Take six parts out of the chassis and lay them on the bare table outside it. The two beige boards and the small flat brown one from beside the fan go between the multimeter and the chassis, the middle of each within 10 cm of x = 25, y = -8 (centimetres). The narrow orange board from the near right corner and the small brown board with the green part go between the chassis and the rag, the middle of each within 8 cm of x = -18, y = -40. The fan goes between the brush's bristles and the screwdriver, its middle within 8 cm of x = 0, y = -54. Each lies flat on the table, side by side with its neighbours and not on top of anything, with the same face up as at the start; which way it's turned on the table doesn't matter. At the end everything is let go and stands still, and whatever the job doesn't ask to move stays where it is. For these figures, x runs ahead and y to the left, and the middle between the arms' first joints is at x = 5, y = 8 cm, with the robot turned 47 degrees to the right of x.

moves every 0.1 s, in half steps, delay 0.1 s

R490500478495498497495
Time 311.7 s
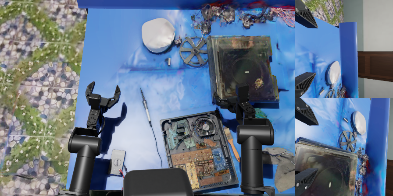C569 R589803377484561578598500521108e585755243 L447796387516524596598503483109e428762242

R479500458488494495495
R471500443486492493490
R468500438486492493492
R465502435484492494489
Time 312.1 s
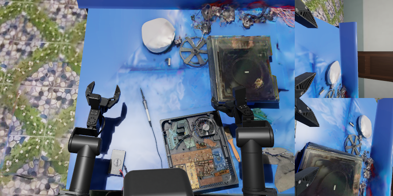C569 R585803368483567572597498524101e587755239 L447796387516524596598503483109e428762242

R467500436483492492492
R467498436483492492489
R465498437483492492492
R465500437486492493489
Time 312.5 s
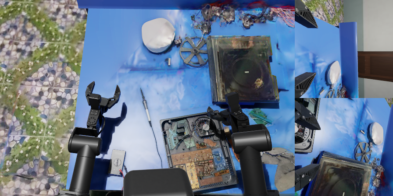C569 R578804354484577562596496529090e589754235 L447796387516524596598503483109e428762242

R466500439486490493492
R467502436483492492489
R465498437483492492492
R463498437484490494489
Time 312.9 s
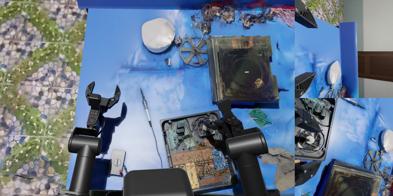C569 R572804341485584552594495535078e591753233 L447796387516524596598503483109e428762242

R468498438486492493492
R468498438486492493489
R477498436481494490492e588434535
R480492429479494489489e580434546
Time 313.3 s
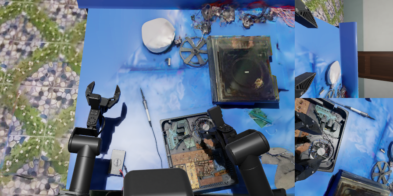C569 R564805329485589543591496541067e597749233 L447796387516524596598503483109e428762242

R472488416476492488492e565442543
R470488407474490488489e547454540
R469490405474490488492e540458537
R468492409476490488489e538454536
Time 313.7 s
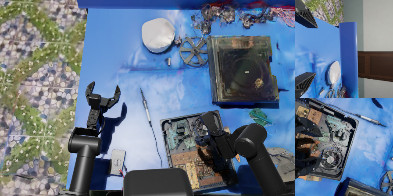C569 R558804317488594532589496546055e605742239 L447796387516524596598503483109e428762242

R470498417478490487492e536454536
R476504430481490490489
R473502437483492492492
R470502438483492492489e513472534
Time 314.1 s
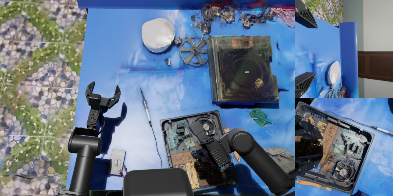C569 R552803301493598517586497551043e611735245 L447796387516524596598503483109e428762242

R469506436483490492492e510472539
R474510440485490491488
R470514438483490492491
R468522438486494495492
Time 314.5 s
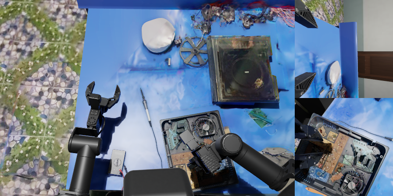C569 R546804288498600505583498556031e612732251 L447796387516524596598503483109e428762242

R469530442491496498500e495500512
R472532447e502494508
R483528459
R485526465
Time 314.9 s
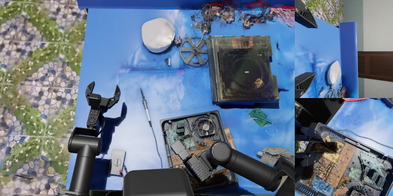C569 R540810278500600501582500558026e610733252 L447796387516524596598503483109e428762242

R488514476
R489512480e505490513
R492516484e506486515
R498514486
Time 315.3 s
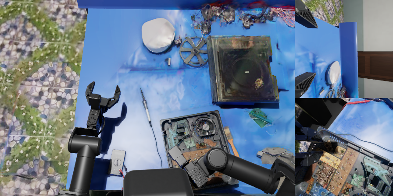C569 R538814273500600500582500558026e610734252 L447796387516524596598503483109e428762242

R497512488
R495510489
R493510487
R493510489e501494512
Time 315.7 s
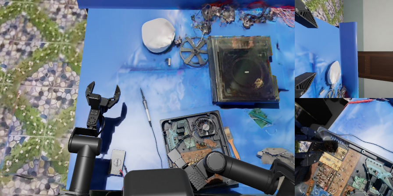C569 R537816271500600500581500558026e610733252 L447796387516524596598503483109e428762242

R493512489e502492514
R499508494
R499504496
hold
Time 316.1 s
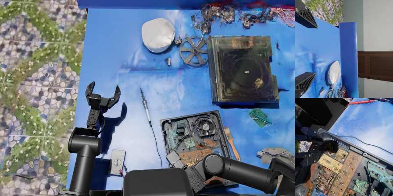C569 R536818270500600500581500558026e610733253 L447796387516524596598503483109e428762242

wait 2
R499524504
R497546511
R500552506
R499550502
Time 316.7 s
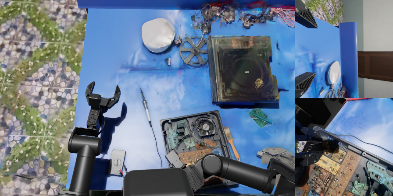C569 R536824271500600500581500558026e608735254 L447796387516524596598503483109e428762242

R500542498
R501534496
R501518496500498500475
R501506496500498500475
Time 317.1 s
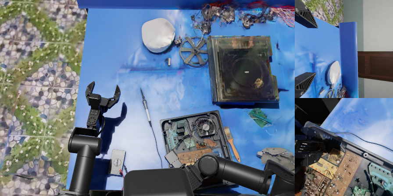C569 R536831272500600500581500558021e606737253 L447796387516524596598503483109e428762242

R499500496500498500483
R499500496498500500492
R500500498498500500492
R500500500500500500492
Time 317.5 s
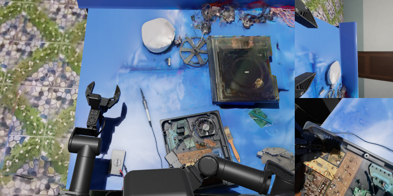C569 R536832271500600500581500559009e606737253 L447796387516524596598503483109e428762242

R500490500
R500480500
R500464502
R501452504
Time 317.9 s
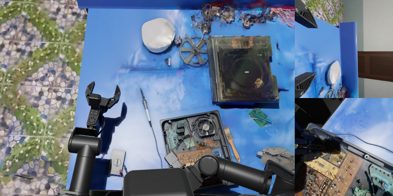C569 R536829271500600500581500559009e606737254 L447796387516524596598503483109e428762242

R488442511
R476436519
R480462518
R490488511e498492517
